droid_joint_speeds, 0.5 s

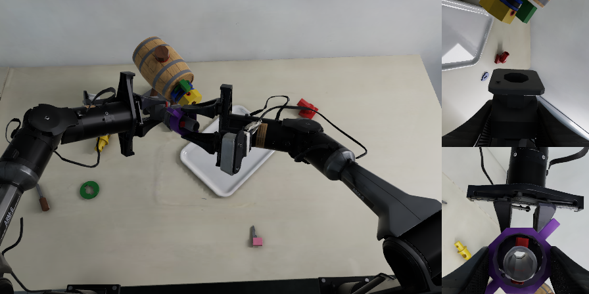R joints 27 98 -63 -72 -52 3, 319 52 319, 23 97 -8, 58 -7 81, 52. L joints -5 85 -66 -60 48 -37, 366 121 295, 50 -68 -54, 64 -13 76, 34. Camera 2 -4 857, 44 -1 -90, -3 -100 0

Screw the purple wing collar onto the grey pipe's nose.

[0.02, 0.05, -0.04, 0.02, 0.01, -0.02, 0.61, 0.00, 0.00, 0.00, 0.00, 0.00, 0.00, 0.79]
